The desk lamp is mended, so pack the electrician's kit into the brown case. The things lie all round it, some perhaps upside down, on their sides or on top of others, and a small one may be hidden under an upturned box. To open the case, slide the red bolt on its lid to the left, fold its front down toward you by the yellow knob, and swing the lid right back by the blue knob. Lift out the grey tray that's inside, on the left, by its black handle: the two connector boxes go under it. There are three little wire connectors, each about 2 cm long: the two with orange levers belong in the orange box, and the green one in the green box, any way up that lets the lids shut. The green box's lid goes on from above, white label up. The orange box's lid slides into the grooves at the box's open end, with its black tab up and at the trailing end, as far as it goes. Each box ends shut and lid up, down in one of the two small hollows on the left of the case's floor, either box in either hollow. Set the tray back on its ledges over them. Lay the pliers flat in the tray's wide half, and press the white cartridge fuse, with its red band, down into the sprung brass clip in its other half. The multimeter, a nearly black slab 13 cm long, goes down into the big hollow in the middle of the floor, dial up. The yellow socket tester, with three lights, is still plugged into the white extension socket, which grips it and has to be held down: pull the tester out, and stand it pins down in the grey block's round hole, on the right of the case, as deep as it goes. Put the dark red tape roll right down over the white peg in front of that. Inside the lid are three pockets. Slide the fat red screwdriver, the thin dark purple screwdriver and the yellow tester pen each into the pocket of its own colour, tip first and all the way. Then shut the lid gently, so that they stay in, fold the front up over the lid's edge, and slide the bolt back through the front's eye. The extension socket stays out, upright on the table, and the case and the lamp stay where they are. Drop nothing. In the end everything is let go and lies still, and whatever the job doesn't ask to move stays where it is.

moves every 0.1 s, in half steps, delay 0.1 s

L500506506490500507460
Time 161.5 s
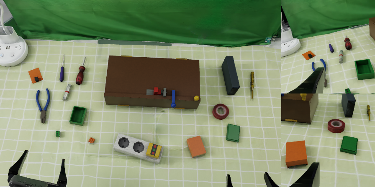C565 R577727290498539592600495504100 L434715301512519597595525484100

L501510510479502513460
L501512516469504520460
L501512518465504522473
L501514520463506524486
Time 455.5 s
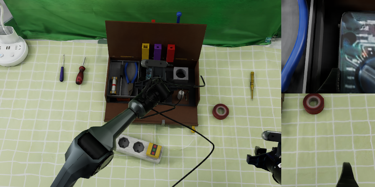C565 R589718306504583556600500493041 L514752376502585552600501495071

L504514500
L504514500
L504512500500500500514
L504512500500500500512
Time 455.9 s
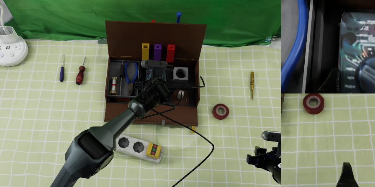C565 R589718306504583556600500493041 L514752376502585552600501495073

L502512500500500500507
L500512498
L500512498
L498512496
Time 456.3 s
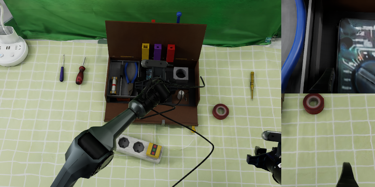C565 R589718306504583556600500493041 L514752377503585553600500495082

L500498492
L499480488
L499458480
L498438470
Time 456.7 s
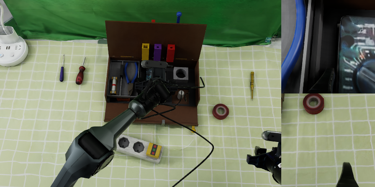C565 R589718306504583556600500493041 L514752376502585553600500495082

L500432466
L502434466
L501458474
L501478482
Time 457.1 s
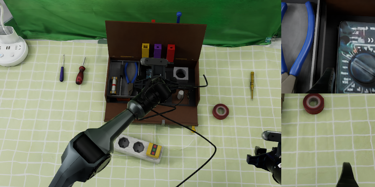C565 R589718306504583556600500493041 L514741373502584554600500496082

L501492486
L501496488
L503496488
L503496488
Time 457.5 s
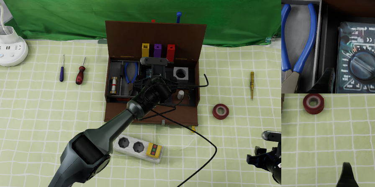C565 R589718306504583556600500493041 L513741373502585553600500496082

L503496490
L502496494
L500496496
hold
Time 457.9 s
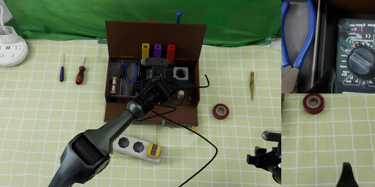C565 R589718306504583556600500493041 L514741372502585552600501496082

hold
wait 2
L495496486492490494494
L488488471483480487494
R476506501500486500521 L485486455477470481500
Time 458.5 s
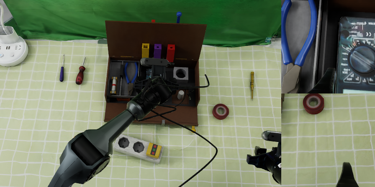C565 R589718306504583556600500493041 L513740370502586551600500497078

R450512505500474500521 L483484449473464477500
R426518506500460500510 L481490449471462478500
R414522505500456502500 L479496449471462480500
R438518503502468502500 L484502467479472485500
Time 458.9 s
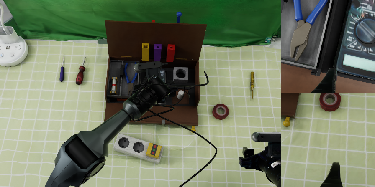C565 R580719307494583556599500512061 L512737360504593536598489518077

R438516505502468502500 L482504469479472485500
R430518506502464500500 L480504463477470485500
R442516505502472500500 L482502473483474487500
R438518505502470500500 L482502469481472485500
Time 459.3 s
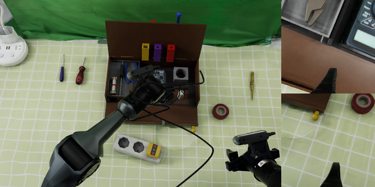C565 R570721308484583554596500529061 L510737354507596528594485530077

R430520506502464502500 L482504463477468483500
R444516505502472502500 L484504473481474487500
R438516503500470502500 L484502471481472485500
R428518504500464500500 L482502463477470483500
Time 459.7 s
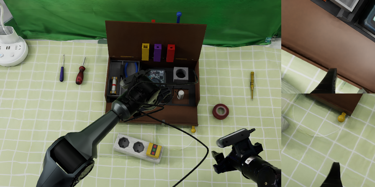C565 R560724309475583550589500545061 L508737348510598518588482545077

R444514503502470500500 L484502473481474487500
R438508507504468502500 L486502473481472485500
R428510510504464502500 L486502467479468483500
R442506509504472502500 L489502475483474487500
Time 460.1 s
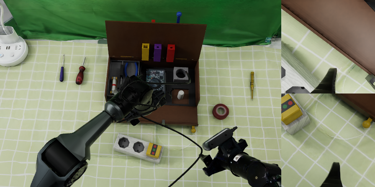C565 R550728308466584543579501562061 L506738341515598508580483558077

R438508509504470502500 L491502474483472485500
R430510510504464502500 L490502468481468483500
R444506509504472502500 L491502478485472485500
R438506507504470502500 L491502476483470483500
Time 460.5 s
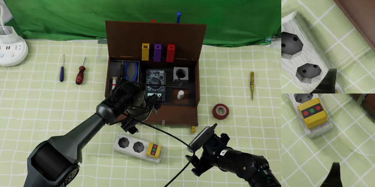C565 R540730309458584535565501576061 L504738334521598500569485571077

R428508508504464502500 L490502470479468481500
R442508507504472502500 L491502478483474485500
R440508505504470502500 L493504476483472485500
R438508505502470502500 L491506476483472485500
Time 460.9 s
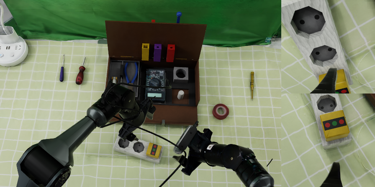C565 R529732310452583527550501587061 L502738327530595493557488581077

R442506505502470502500 L491506478483472487500
R448506501500474502500 L493508480483472487500
R456506498500476502500 L493508480485472487500
R460506496500478502500 L493508482485474487500
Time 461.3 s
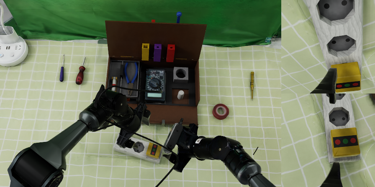C565 R521734312449583522537499593061 L501739322537592488546493588077

R468504496500482502500 L493508488487478489500
R478500495498490502500 L494508492489480491500
R488498495 L496508494492482492500
R494498494 L496508496494484492500
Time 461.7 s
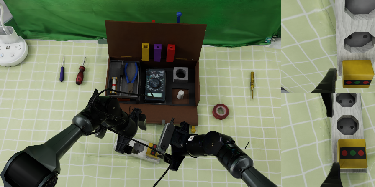C565 R517735313447583518530499596061 L500740318543589485537497593077

R496498494 L496508496494484492500
R496498494 L494510496494484494500
R496498494 L494508500494488494500
R498498496 L496504504496490496500
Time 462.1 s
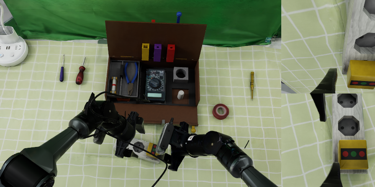C565 R517735312447583517529499596061 L499741315547587484531501595077

R498498496 L498502508500494498500
L499502510
L499502510
L498504508
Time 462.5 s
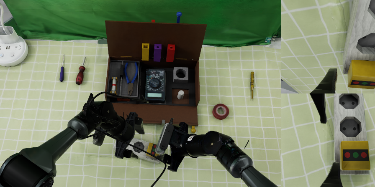C565 R516735312446583516529500596061 L499741315548586484529501596077

L498504508
L498502506
hold
hold
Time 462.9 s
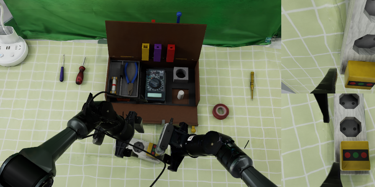C565 R516735312446583516529500596061 L499741316548586485528500596077

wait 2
R492522500 L506524496
R484540501 L512544493
R486540503 L512542493
R488542507 L514542491498504500500
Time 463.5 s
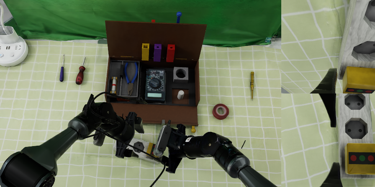C565 R514737311445582515527501596061 L499744317549586486526500596077

R490540509 L515538489
R490540507 L513536489
R494530506 L511526489
R496526506 L510522491
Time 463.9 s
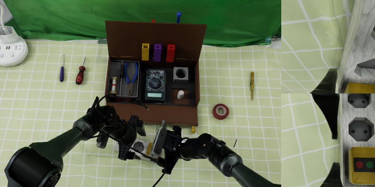C565 R512742311445582515528501596061 L501750316549586485527501596077

R496524506 L510520491
R496526506 L509522489
R496526506 L509522489
R498526506 L509522489
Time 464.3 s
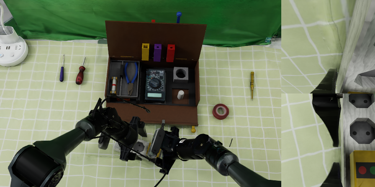C565 R511745312445582515528501596061 L502753316549586486527501596077

R500520506 L507516490
R502514504 L505510490
R504512502 L506506492
R504510502 L504506492500504502466
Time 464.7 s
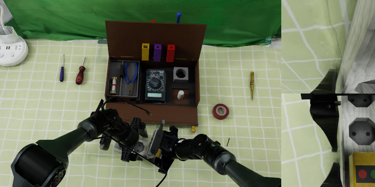C565 R510747313445582516528500596061 L503755316549586487527500596077

R504510502 L504504492500504502466
R504510504 L502504494500502500480
R504508502 L500502496500502500490
R504506502 L500502496500502500490
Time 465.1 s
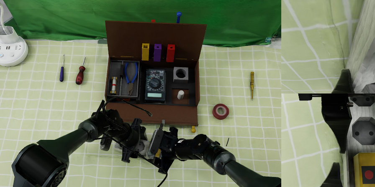C565 R510748312446582516528500596061 L503755316549586486527500596054

R502502500 L500502496500502500490
R500500500502500500467
R500500500500500500467
R500500500500500500481
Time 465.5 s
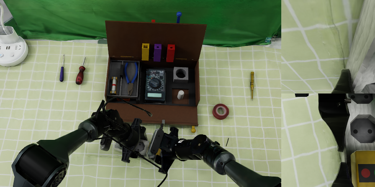C565 R511748313446583517529499596043 L503755315549586486528500596054

R498500494498498502489
R498500494498498502489
R498500494498498500489
R498500496
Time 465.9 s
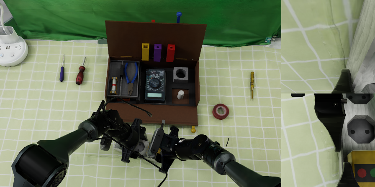C565 R511748313446582518529499596040 L503755315549586486528500596054

hold
L500504498
L500508500
L500508500
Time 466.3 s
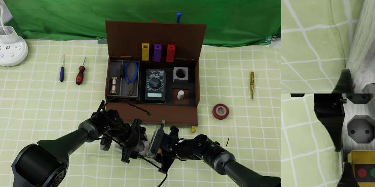C565 R511748313446582517530499595040 L503755315549586486529500596054

L500506498
L500506498
L500506498
L500506498
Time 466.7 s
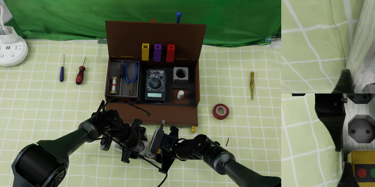C565 R511748313446583517529499596040 L503755315549586486529500596054

L500506498
L500506498
L500506498
L500506498
L500506498
L500506498
L500506498
L500506498
R500490500 L500506498
R500482500 L500506498
R500476500 L500506498
R500468500 L500506498
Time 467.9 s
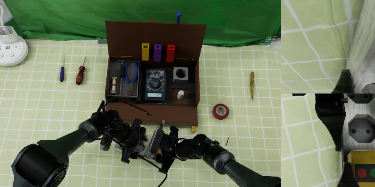C565 R511748313447584516528500596040 L503755315549586486530499595054

R500458502 L500506500
R498448502 L498506502
R498440504504502504490 L498506502496494502490
R500440508504502504490 L498506504496494502490
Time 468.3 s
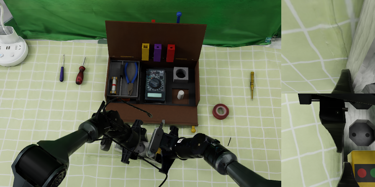C565 R511744312447584514527501596040 L503755314549586485531499595054

R503456512506504504490 L498506504496494502490
R505470514506504502490 L498506502
R507480518508506502490 L498506502
R505482522508506502490 L498504502
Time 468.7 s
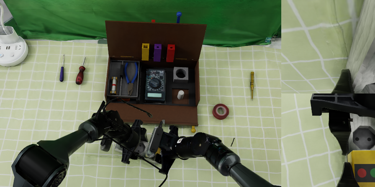C565 R510739310446584512526503597040 L503755314549586485529500596054

R505482522508506504490 L498504502
R505482522508506504490 L498504502
R503486518508504502490 L498504502
R503490514506504502490 L498504502
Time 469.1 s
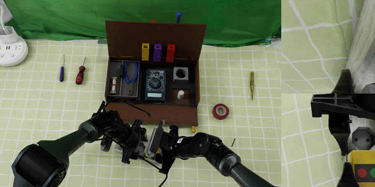C565 R510738310446583513526502597040 L503755314549586485529500596054

R503494512 L498504502
R503498510 L498504502
R502500506 L498504502
L498504502
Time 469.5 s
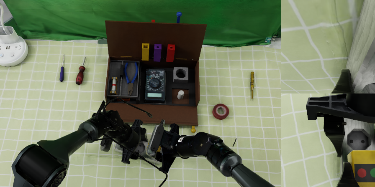C565 R510737312446583515527500596040 L503755314549586485529500596054

L498504502
L498504502
L498504502
R509492524498504500490 L498504502500500500520
R519484547500508500490 L498504502500500500520
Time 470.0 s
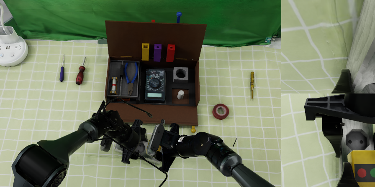C565 R510737313446582516528499596040 L503756314549586485529501596057

R526480565498512500490 L498500502500500500512
R530486566496512498490 L502484506
R532488568494512496490 L502486506
R523496545494508496490 L504486506
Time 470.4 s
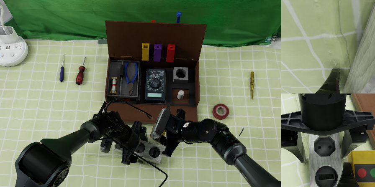C565 R514732325446581523536497593040 L503758314547587484528503596071

R523498545494508496490 L498472506
R525500553494508498490 L492458508
R530498566494510498490 L486452507
R525502549494508498490 L488462505
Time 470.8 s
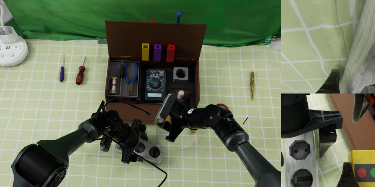C565 R518729335447581525541498591040 L503754315549586485527501596071

R525506551494510496490 L480462503504506504500
R525508557494510496490 L474458503506508506500
R530508570494512498490 L466452504506510506500
R525510551496510498490 L474462503504508504500
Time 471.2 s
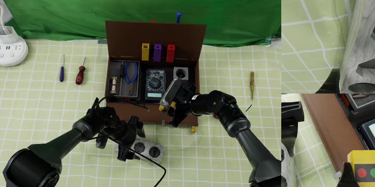C565 R522728346449581528547498588040 L500748316547587486529499596071

R525510553496510498490 L468474502508514508500
R525510559494510498490 L460480500515518511500
R530510572494512498490 L452480501519522513500
R525512551494510498490 L462486500513518511500
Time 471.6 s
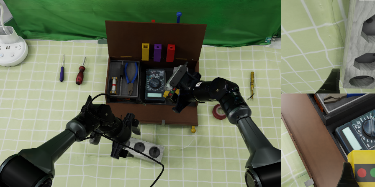C565 R526728357451581532552498585040 L495743316544589489534495594071

R525514551494510496490 L458490496513520513500
R527514557494512496490 L452492493513522513500
R532514570496514498490 L446488495517526515500
R527514551496510498490 L458492494513520513500
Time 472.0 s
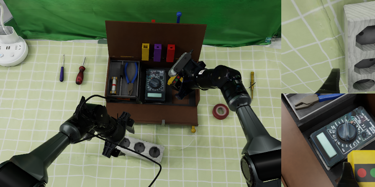C565 R530728368453581535558498581040 L489741317538592493543489589071

R525514553496510498490 L454492495513522513500
R525514559494512498490 L446490495515524515500
R525514561494512498490 L446488495517524517500
R527528551494512498490 L436486496521528521500
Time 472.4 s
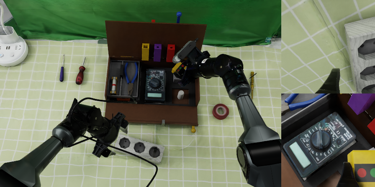C565 R534729379455581538563498577040 L483738317532595497553484583071

R524540543494510498490 L428484496523532523500
R515554525496506498490 L418480497525536525500
R509562512 L416480497527538525500
R504544504 L416478497527538525500
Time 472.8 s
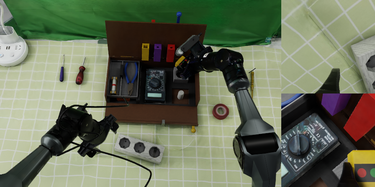C565 R537734386457582539567500574040 L472735317523597506567480571071

R502528502 L416478499528538527500
R500514500 L418478501528538527500
R500510498 L418478501528538527500
R500510498 L418478501528538527500
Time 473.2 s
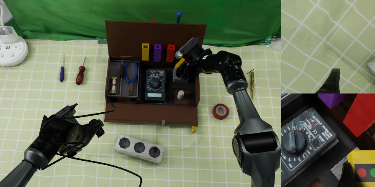C565 R537737386458582539567499574040 L459730317514597518582479553071

R500510498 L418476503529536524500
R500508498 L420476504531536524500
R498506498 L422474506531538524500
R498504500 L422474506532538526500
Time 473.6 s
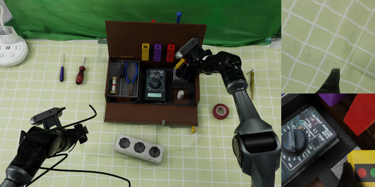C565 R538738386458582539568499574040 L446726316507595531592482534071

R498502500 L424474508529538524500
L448482507521526519500
L456482506519524517500
L462484504517522513500
